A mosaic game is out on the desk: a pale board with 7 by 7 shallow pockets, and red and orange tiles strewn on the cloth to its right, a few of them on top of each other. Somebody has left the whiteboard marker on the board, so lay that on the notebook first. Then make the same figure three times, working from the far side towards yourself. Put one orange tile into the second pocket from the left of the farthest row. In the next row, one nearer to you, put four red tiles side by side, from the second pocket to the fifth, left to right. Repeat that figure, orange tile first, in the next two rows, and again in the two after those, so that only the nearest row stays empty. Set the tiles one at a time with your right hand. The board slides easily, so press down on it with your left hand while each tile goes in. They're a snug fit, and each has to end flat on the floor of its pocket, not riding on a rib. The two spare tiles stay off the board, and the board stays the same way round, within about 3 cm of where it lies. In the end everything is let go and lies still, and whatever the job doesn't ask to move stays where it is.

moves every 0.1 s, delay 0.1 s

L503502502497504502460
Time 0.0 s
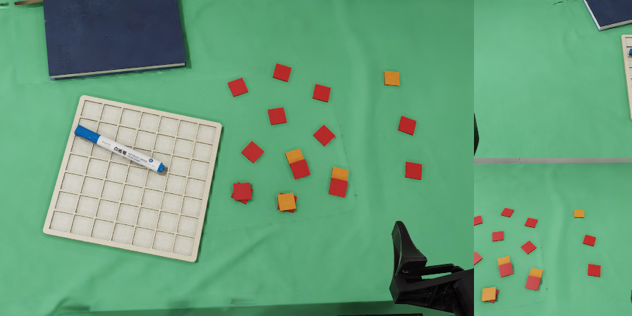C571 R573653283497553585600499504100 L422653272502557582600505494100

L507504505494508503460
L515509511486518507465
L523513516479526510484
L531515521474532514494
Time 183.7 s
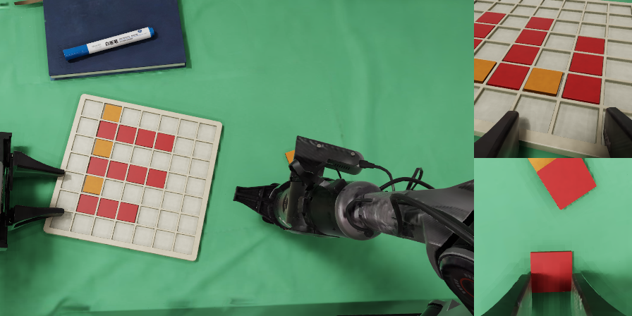C571 R542716303507597523598498478024 L461714305594534507508499400050

R501501498 L477551500498500524500
R501501498 L477551500499500524500
R501501498 L477551500498500524500
R502501498 L477551500498500524500
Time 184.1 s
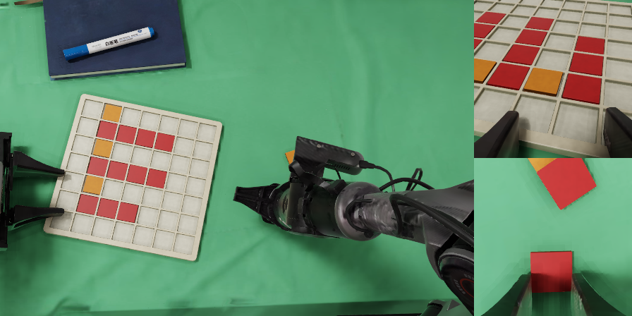C571 R542716303507597523598498478024 L461714305594534507508499400050

R501501498 L477551500498500524500
R501501498 L477551500498500524500
R501494499 L477551500498500524500
R501487499 L477551500498500524500
R489479498499500501504 L477551500498500524500
R478474498499500501500 L476551500498500524500
R454474497497500503500 L476551500498500524500
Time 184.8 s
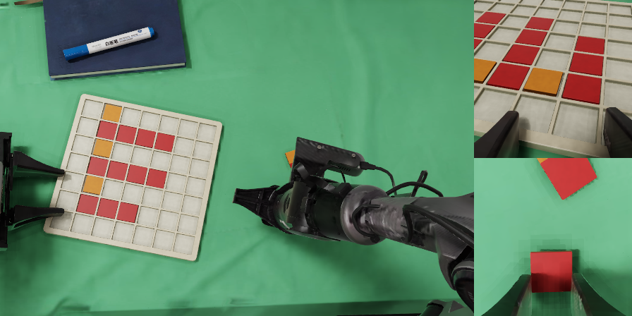C571 R539712301506598521598499479024 L461714305594534507508499400050

R436475495495500506500 L477551500498500524500
R424480493492499508500 L477551500498500524500
R421486489490498509500 L477551500498500524500
R422491488490498509500 L477551500499500524500
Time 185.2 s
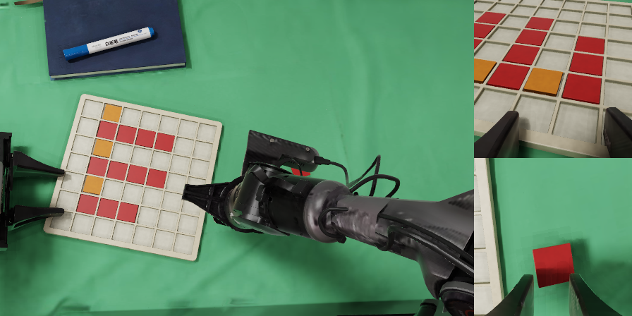C571 R520706299498599516598505479019 L461714305594534507508499400050

R423494488490498508500 L477551500499500524500
R434498489492498506500 L477550500498500524500
R500500500500500500500 L477550500498500524500
R500500500500500500500 L477550500498500524500
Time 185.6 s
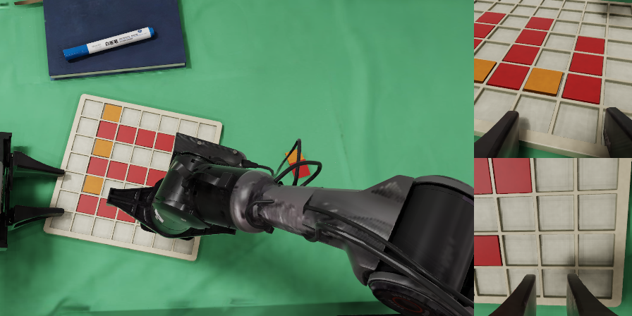C571 R497706294490599507597511481018 L461714305594534507508499400050

R502499502 L477550500498500524500
R491495504 L477551500498500524500
R493494504 L477551500498500524500
R494495503 L477550500498500524500
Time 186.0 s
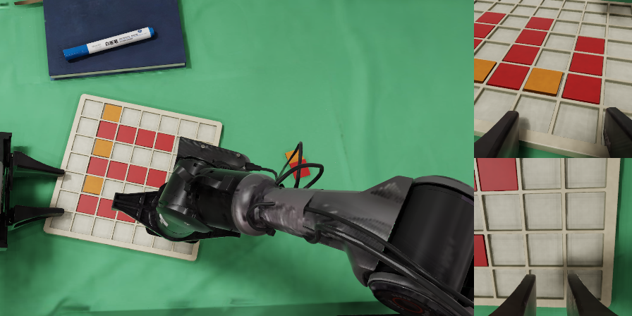C571 R500708294492599507598509481018 L461714305594534507508499400050

R494495503 L477551500498500524500
R495495503 L477551500498500524500
R496496503 L477551500498500524500
R498497501 L477551500498500524500
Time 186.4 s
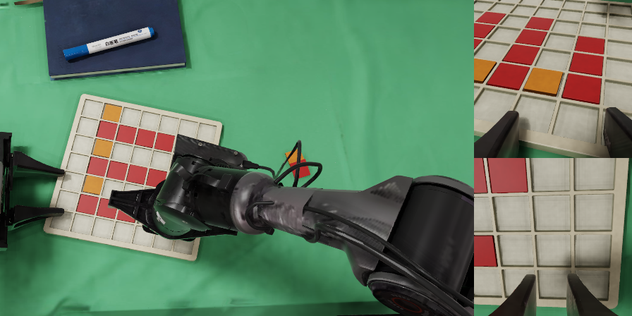C571 R498707294491599507598511481018 L461714305594534507508499400050

L477551500498500524500
L477551500498500524500
L477551500499500524500
L477551500498500524500
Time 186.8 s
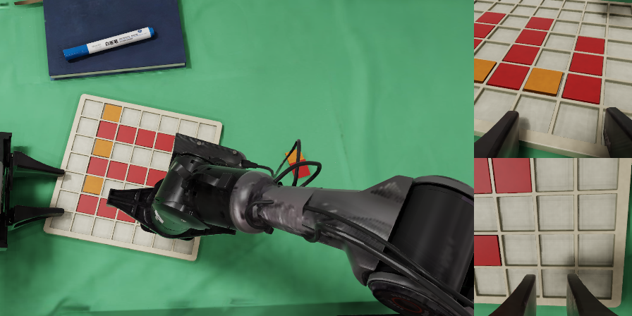C571 R498706294491599507598511481018 L461714305594534507508499400050

L477551500498500524500
L476551500498500524500
R505495502501499499520 L477551500498500524500
R509490504502499499520 L477551500498500524500
R528490510507494495510 L477551500498500524500
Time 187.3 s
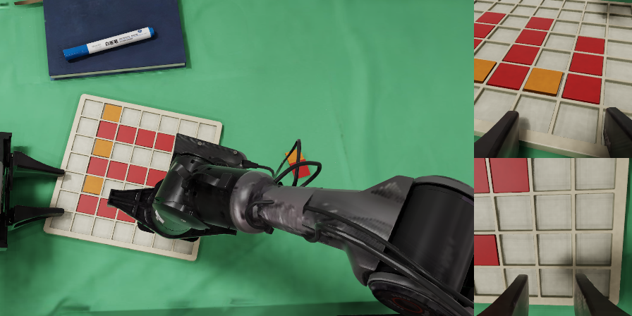C571 R498706294491599507598510481032 L461714305594534507508499400050

R545493516512489491500 L477551500498500524500
R554504518514487488500 L477551500498500524500
R552511517513488489500 L477551500498500524500
R533515510509492493500 L476551500499500524500
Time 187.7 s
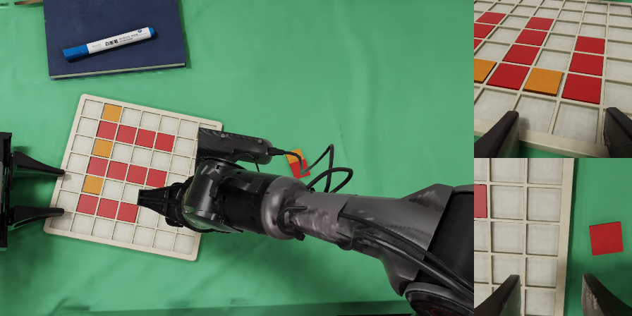C571 R511704298499599517600503491037 L461714305594534507508499400050

R516515506505495498500 L476551500498500524500
R505510503503498500500 L477551500498500524500
R502507501 L477551500499500524500
R503505500 L477551500498500524500
